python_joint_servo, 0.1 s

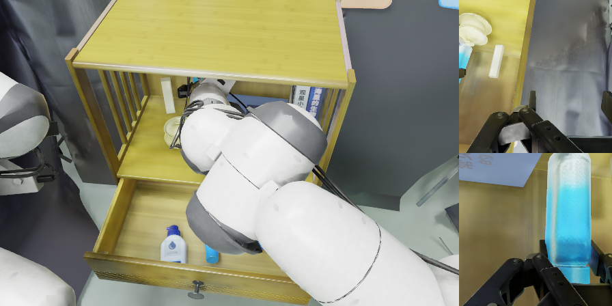R joints 69 62 -43 -96 14 202 32, 712 158 295, 85 26 -45, -29 96 1, 44. L joints -15 -54 24 -163 -137 202 142, 338 424 440, 75 6 -66, -17 98 -9, 70. Camera -127 -38 960, 65 8 -75, 13 -99 0
right.servo_j([1.213, 1.090, -0.743, -1.678, 0.245, 3.529, 0.557])
right.gripper.move(0.044)
left.servo_j([-0.255, -0.939, 0.412, -2.852, -2.385, 3.533, 2.475])
left.gripper.move(0.070)

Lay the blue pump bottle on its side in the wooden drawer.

right.servo_j([1.358, 0.973, -0.810, -1.910, 0.328, 3.535, 0.561])
right.gripper.move(0.004)
